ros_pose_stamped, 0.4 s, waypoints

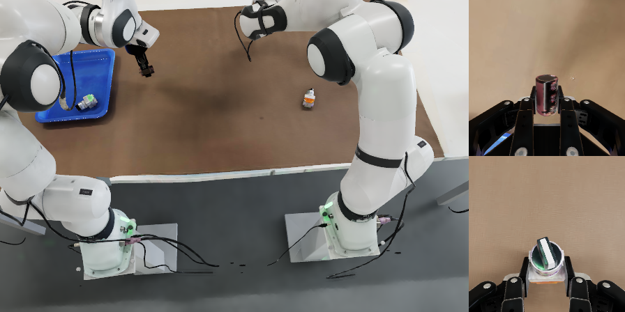R 713 -168 73, 37 6 -93, 8 -100 -3, 38. L 530 261 80, 0 1 -100, -96 -28 0, 29. Camera -272 -23 967, 43 -1 -90, -7 -100 -2
right_pose: {position: {x: 0.7127, y: -0.1682, z: 0.0730}, orientation: {x: -0.981, y: -0.037, z: -0.190, w: 0.023}}
right_gripper: {position: 0.0378}
left_pose: {position: {x: 0.5296, y: 0.2606, z: 0.0804}, orientation: {x: -0.801, y: 0.599, z: 0.003, w: 0.002}}
left_gripper: {position: 0.0295}

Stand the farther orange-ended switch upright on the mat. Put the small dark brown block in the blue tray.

right_pose: {position: {x: 0.7729, y: -0.1890, z: 0.0690}, orientation: {x: -0.930, y: -0.040, z: -0.364, w: 0.017}}
right_gripper: {position: 0.0000}
left_pose: {position: {x: 0.5599, y: 0.3303, z: 0.0854}, orientation: {x: -0.822, y: 0.569, z: 0.002, w: 0.000}}
left_gripper: {position: 0.0001}
